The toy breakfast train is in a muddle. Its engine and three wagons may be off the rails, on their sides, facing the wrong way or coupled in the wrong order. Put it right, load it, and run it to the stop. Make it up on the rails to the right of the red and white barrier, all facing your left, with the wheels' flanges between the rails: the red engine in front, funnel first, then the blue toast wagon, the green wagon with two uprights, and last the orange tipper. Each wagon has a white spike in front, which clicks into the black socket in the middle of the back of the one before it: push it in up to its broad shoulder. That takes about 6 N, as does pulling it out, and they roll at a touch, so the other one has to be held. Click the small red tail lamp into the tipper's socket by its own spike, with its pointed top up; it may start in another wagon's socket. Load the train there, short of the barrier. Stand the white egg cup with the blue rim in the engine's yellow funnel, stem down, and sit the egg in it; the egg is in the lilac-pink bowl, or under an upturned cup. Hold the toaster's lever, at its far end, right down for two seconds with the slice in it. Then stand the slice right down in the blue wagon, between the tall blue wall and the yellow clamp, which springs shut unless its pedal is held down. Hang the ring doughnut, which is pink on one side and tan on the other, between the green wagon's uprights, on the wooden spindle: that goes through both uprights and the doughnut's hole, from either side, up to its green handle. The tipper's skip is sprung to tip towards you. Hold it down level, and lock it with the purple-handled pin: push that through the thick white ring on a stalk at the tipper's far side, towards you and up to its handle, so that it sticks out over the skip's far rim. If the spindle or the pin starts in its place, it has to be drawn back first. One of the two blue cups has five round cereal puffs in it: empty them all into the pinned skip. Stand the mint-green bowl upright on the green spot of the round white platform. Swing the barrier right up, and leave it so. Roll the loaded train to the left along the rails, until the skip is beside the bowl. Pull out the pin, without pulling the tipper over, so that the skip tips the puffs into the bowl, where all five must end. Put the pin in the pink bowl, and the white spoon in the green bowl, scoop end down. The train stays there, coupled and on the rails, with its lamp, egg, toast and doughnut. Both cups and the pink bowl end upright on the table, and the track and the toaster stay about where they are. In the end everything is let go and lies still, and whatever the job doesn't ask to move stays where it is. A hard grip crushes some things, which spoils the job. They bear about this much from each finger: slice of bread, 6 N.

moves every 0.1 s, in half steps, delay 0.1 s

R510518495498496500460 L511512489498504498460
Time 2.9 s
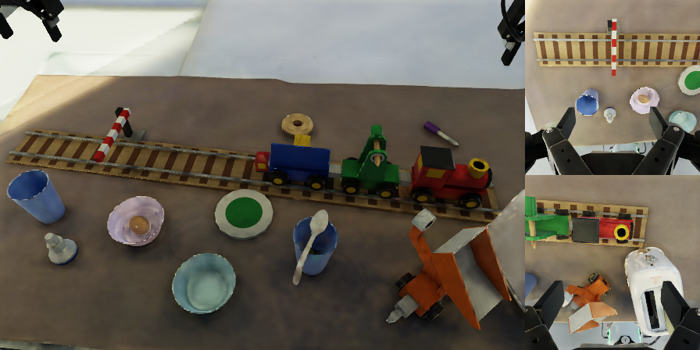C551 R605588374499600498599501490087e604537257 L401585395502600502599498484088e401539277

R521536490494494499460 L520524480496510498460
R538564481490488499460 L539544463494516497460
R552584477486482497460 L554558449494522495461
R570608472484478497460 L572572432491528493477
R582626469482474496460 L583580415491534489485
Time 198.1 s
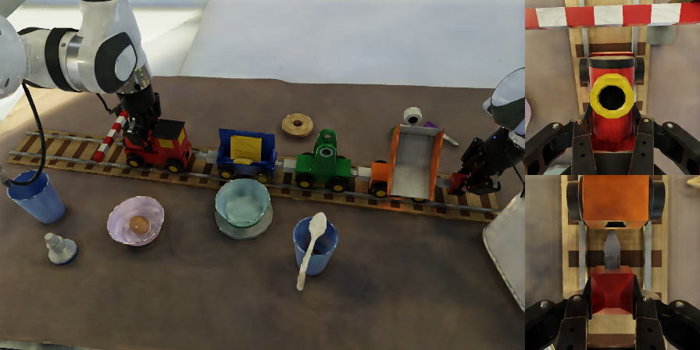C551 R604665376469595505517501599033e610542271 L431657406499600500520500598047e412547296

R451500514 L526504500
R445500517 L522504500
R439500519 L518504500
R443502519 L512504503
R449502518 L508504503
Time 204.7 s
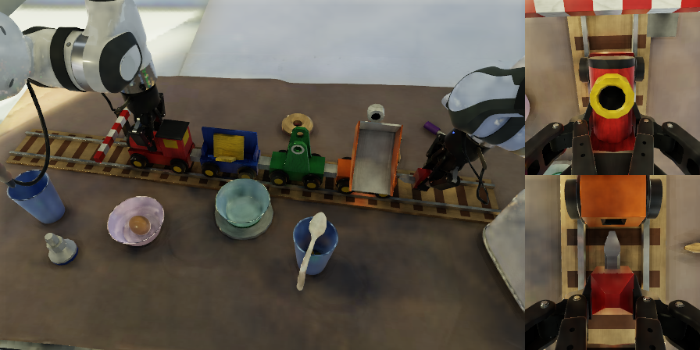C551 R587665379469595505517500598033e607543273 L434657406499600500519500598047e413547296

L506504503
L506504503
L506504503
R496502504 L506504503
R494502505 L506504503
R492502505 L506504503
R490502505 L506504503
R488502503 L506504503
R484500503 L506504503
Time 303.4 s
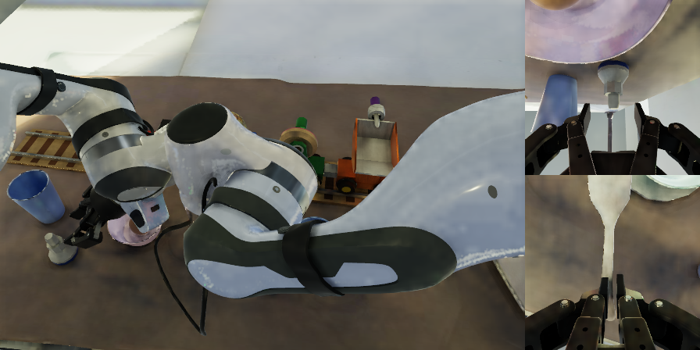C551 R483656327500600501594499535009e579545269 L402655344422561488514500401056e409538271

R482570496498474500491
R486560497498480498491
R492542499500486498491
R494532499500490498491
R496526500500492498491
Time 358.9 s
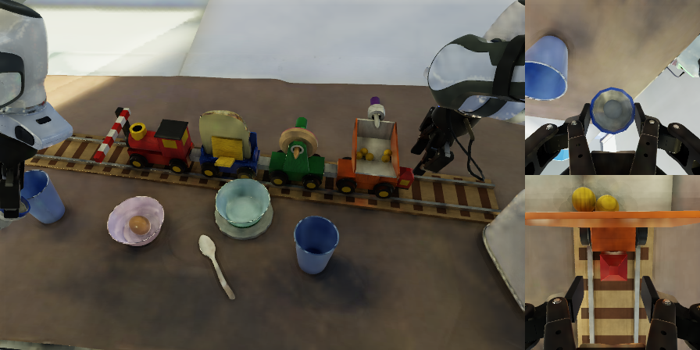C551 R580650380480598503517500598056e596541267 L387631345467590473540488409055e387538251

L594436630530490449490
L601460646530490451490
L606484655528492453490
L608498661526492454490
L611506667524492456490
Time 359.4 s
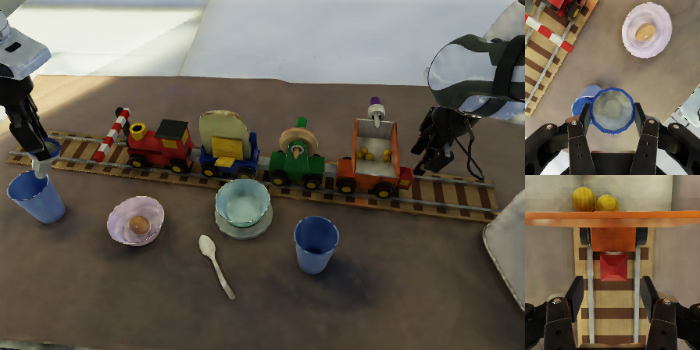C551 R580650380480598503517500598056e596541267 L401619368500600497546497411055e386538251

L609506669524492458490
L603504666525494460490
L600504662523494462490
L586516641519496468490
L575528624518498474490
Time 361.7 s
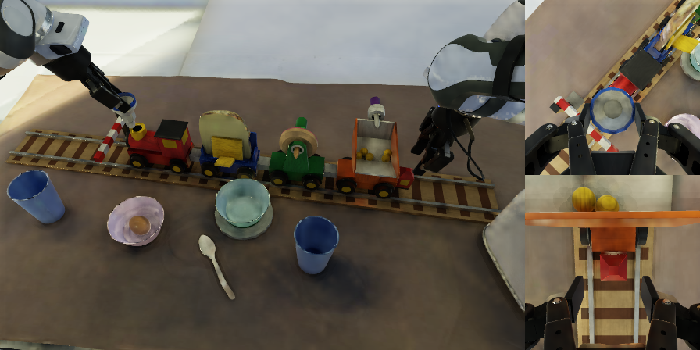C551 R580650380480598503517500598056e596541267 L423626406536590523554500416055e400538275

L514506517
L509506513
L503502508
hold
hold
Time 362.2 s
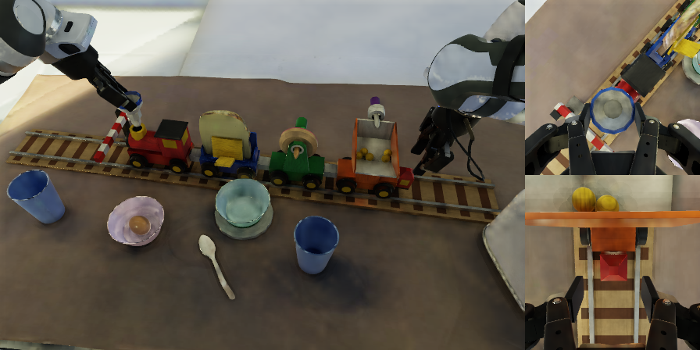C551 R580650380480598503517500598056e596541267 L425627408536591522553500415055e402539277

L500496496
L499496494
L499496494
L501496494
L501496494
L501498494
L501498494
L501498494
L501498494
L501498494
L501498494
L501498494
L501498494
L501498494
L497502494502502496490
L495506492503502492490
L493510491503500492490
L489512491503500492490
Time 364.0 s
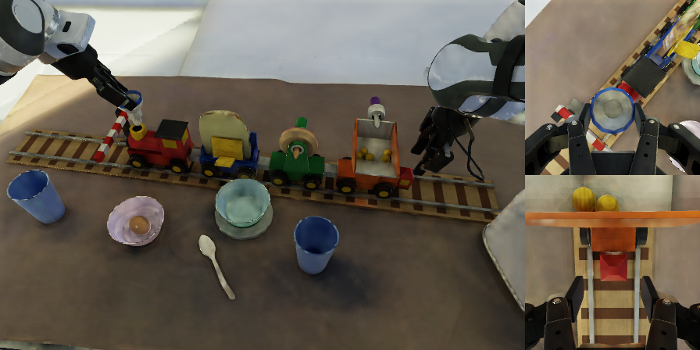C551 R580650380480598503517500598056e596541267 L425628408538589523553499415055e402539277

L491514493503498494490
L494512495
L495514494
L495514494
L496516496
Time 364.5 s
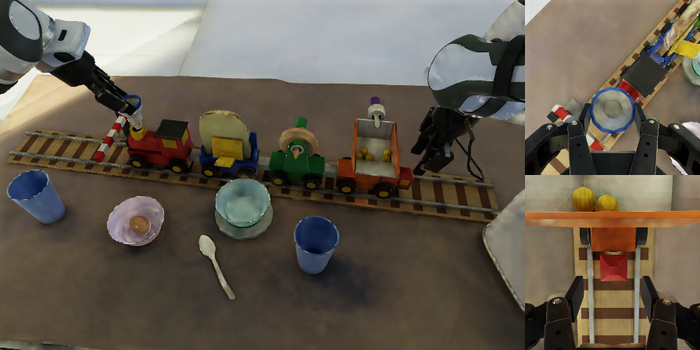C551 R580650380480598503517500598056e596541267 L425630408541588524553499415055e402539277

L496518496
L496520498
L496522498
L496524500
L496524500
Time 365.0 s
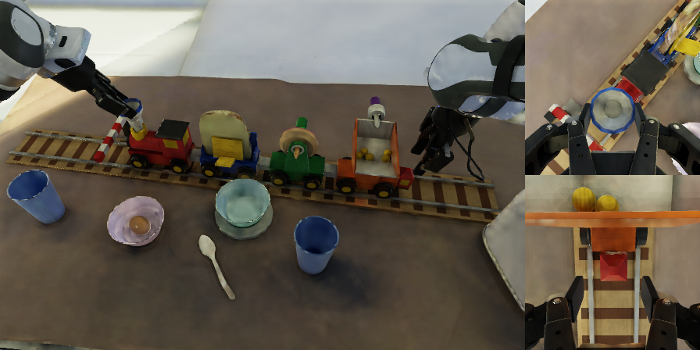C551 R580650380480598503517500598056e596541267 L425632407542588525553499415055e402539277

L496526502
L496530502
L496530502
L496526502
L496520502
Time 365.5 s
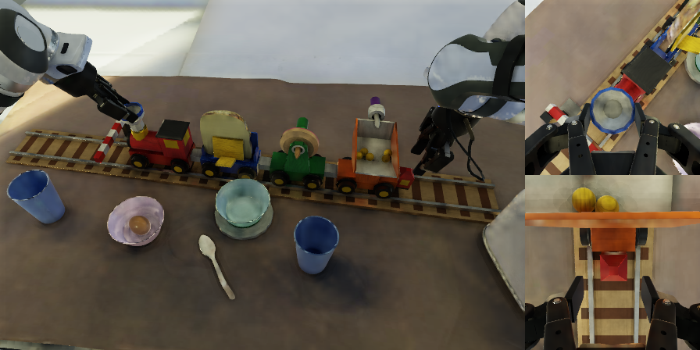C551 R580650380480598503517500598056e596541267 L425635407542587525553499415055e402539278

L496514502
L496512502
L496512502
L496512502
L496512502
L496512502
L496512502
L496512502
L496512502500500502516
L498512502500500502516
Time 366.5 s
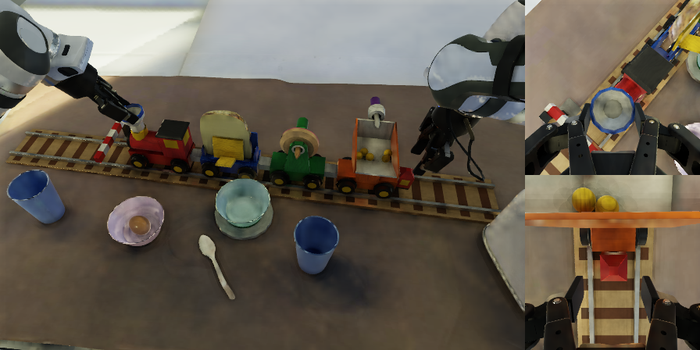C551 R580650380480598503517500598056e596541267 L425636407542587525553499415055e403539278

L498510500500500502516
L498510500498500502511
hold
L500492504
L500488504
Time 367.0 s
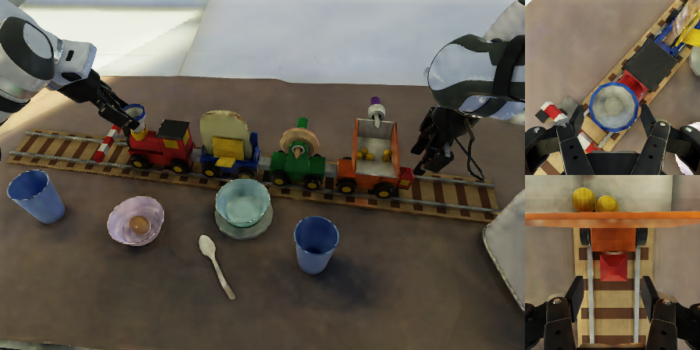C551 R580650380480598503517500598056e596541267 L424639407541588524553499415071e404540279

L500486504
L500486504
L500486504
L500486504
L494468499
L485454493
L478432476500504500500
L472414456498508502500
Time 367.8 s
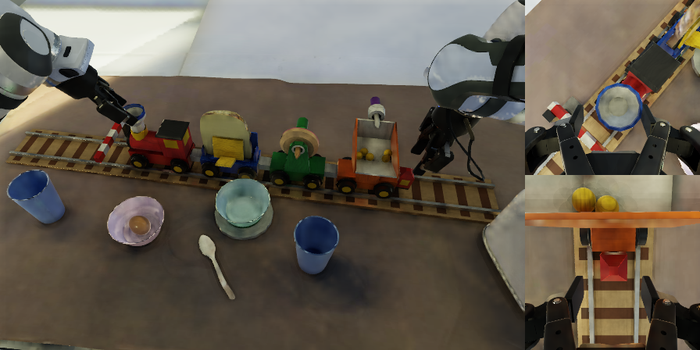C551 R580650380480598503517500598056e596541267 L423636409540588526553500415071e403539278

L483402417497524506500
L494396384497538510500
L509418349497550512500
L517442326497558514500
L520490316497566514500
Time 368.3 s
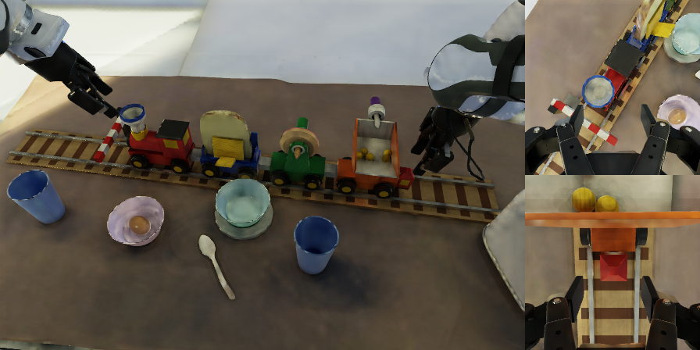C551 R580650380480598503517500598056e596541267 L422621396539590518535503406071e394538267

L520528316497574514500
L513580344497576514500
L507618373497574512500
L504640403497570510500
L504644425497566508500
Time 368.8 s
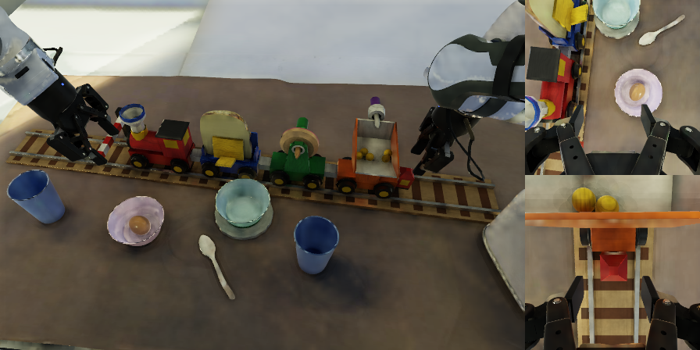C551 R580650380480598503517500598056e596541267 L426629369537593499489503401071e386538255

L502632448499558508500
L499620462499550508500
L498596472499540506500
L498576478498532504500
L501548488498520502500
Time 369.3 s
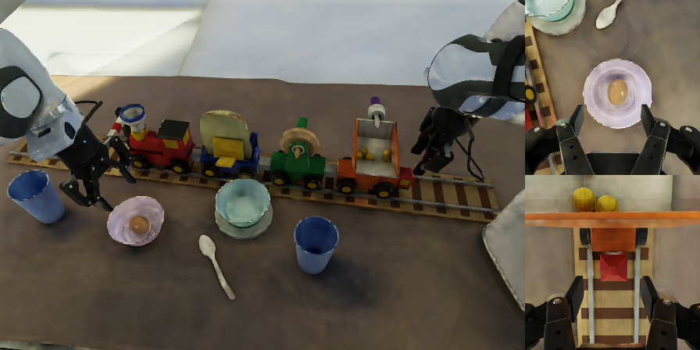C551 R580650380480598503517500598056e596541267 L426652360531594486456501410071e388538261

L503526492498510500500
L504510496
L504504498
L504502498
L504502498
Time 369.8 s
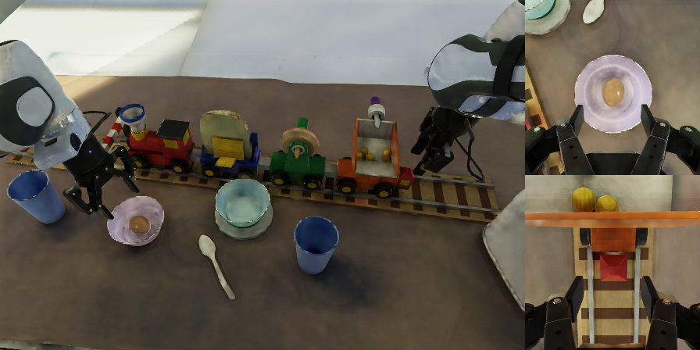C551 R580650380480598503517500598056e596541267 L426656359529594483451500413071e391538265

L504502498
L504502498
L506502497
L506500497
L504500498
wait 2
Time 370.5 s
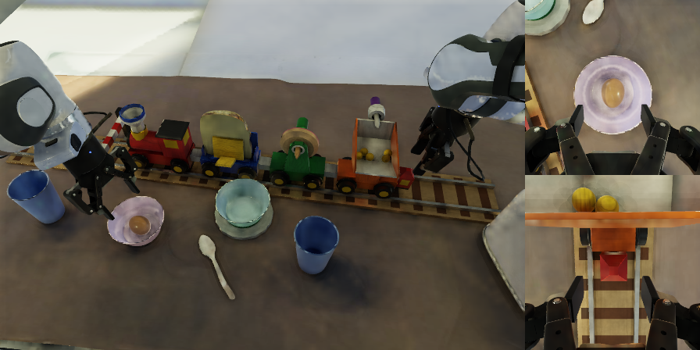C551 R580650380480598503517500598056e596541267 L426656359530594483450500413071e390538265

hold
L508514497500500500491
L513530493500500500491
L517546490500500500492
L515554489
L509548491
L507544493
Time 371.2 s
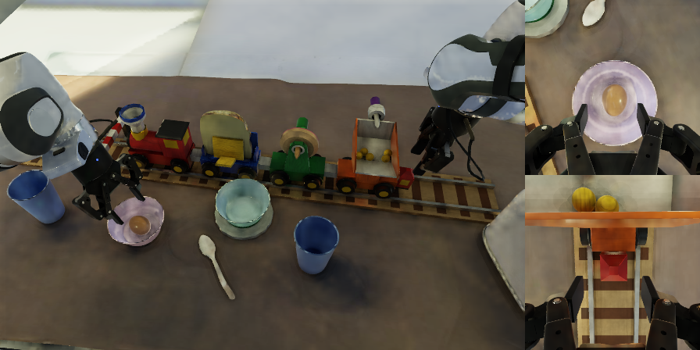C551 R580650380480598503517500598056e596541267 L429661358531594483451501413062e392538266

L505536494
L505532494
L504526496
L504524496
L504524496
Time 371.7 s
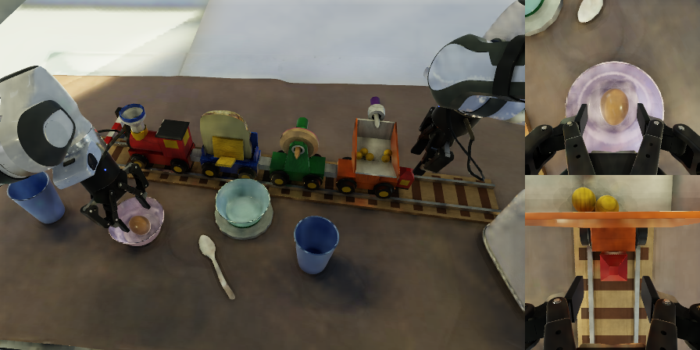C551 R580650380480598503517500598056e596541267 L430666357530594483451500413062e395538269

L503526494
L503526494
L502522496
L500516496
L500512498
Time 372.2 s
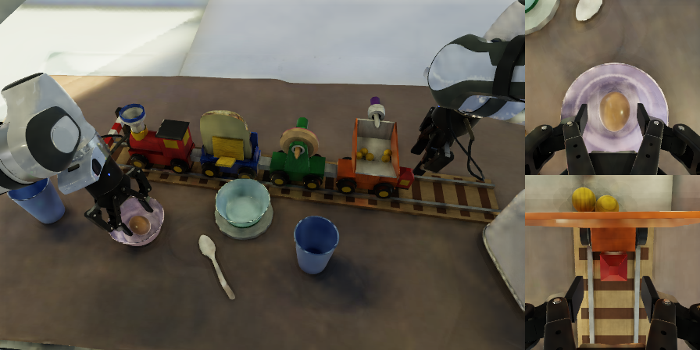C551 R580650380480598503517500598056e596541267 L431669356530594483451500413062e397538271

L500510498
L500508498
L500508498
L500508498
L500508498
L500508498
L498508498
L498506498
L498504498
hold
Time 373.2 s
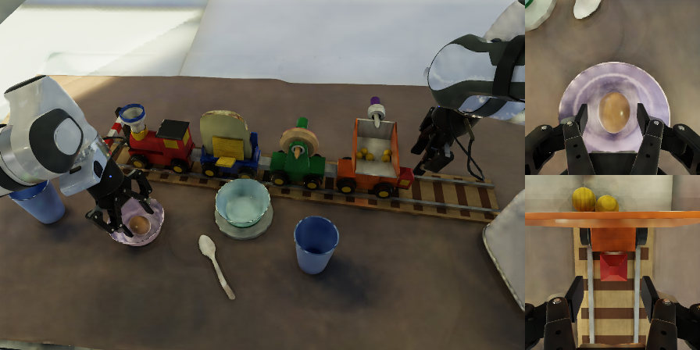C551 R580650380480598503517500598056e596541267 L431670356530594483450500413062e397538271

hold
hold
L500500500500500500460
L502500500500500500460
L502500500500500500460
L502500500500500500460
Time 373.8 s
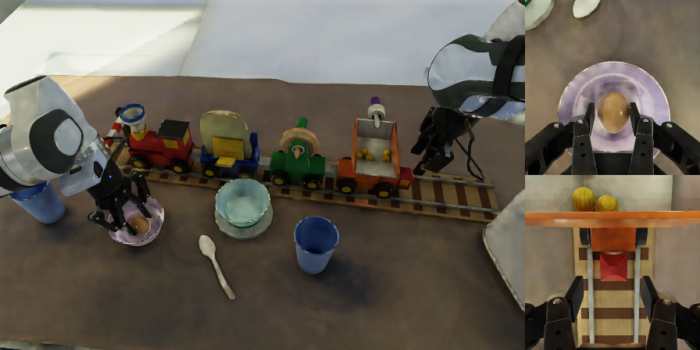C551 R580650380480598503517500598056e596541267 L431670356530594483450500413042e398538272

L500500500500500500461
L500500500500500500461
L500500500500500500461
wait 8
L500478500
L500456500
L500418504506502503490
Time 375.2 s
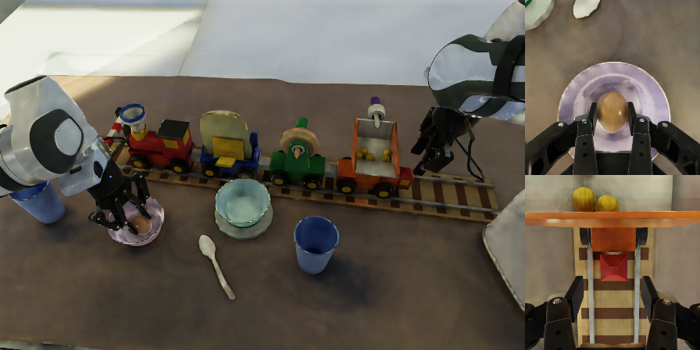C551 R580650380480598503517500598056e596541267 L431670356530594483450500413039e397538271

L498380504513504507490
L497366508523506514490
L493366511532506519490
L485376511538506525490
L479390510541508529490
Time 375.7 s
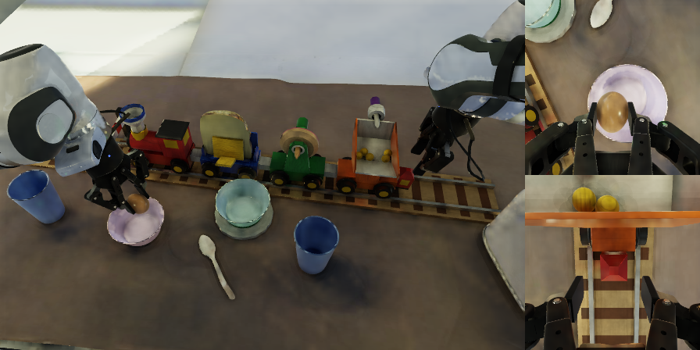C551 R580650380480598503517500598056e596541267 L433654361522597494446507416039e389538262

L477400512541508531490
L475406516543506532490
L474408520543506534490
L472408523543506536490
L470412527543506536490
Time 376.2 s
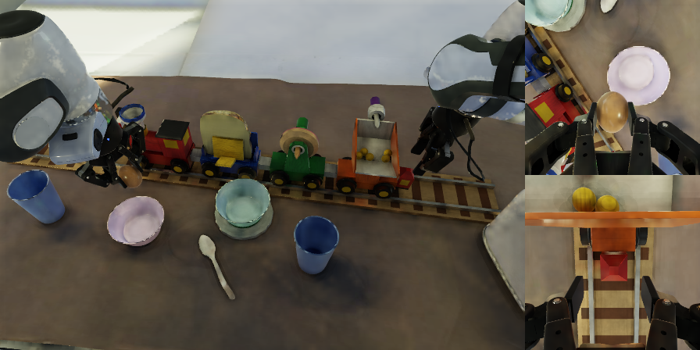C551 R580650380480598503517500598056e596541267 L433638365504599516437515423039e384539250

L469414533543504538490
L465424541543504538490
L466430549544504540490
L465440559544504540490
L466448567544502542490
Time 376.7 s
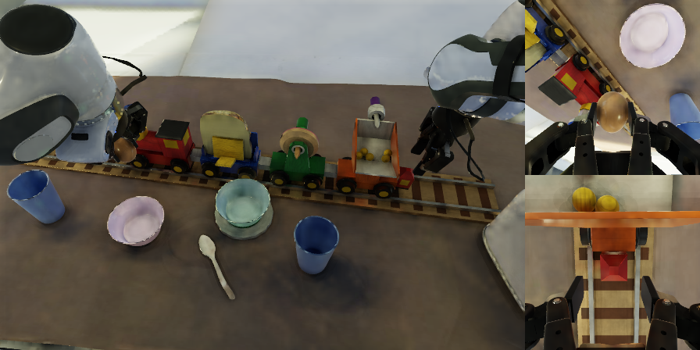C551 R580650380480598503517500598056e596541267 L431626372485591540428518433039e386539244

L467464577542502543490
L469476587540502543490
L472486595538500545490
L475486603538500545490
L479482608538500545490
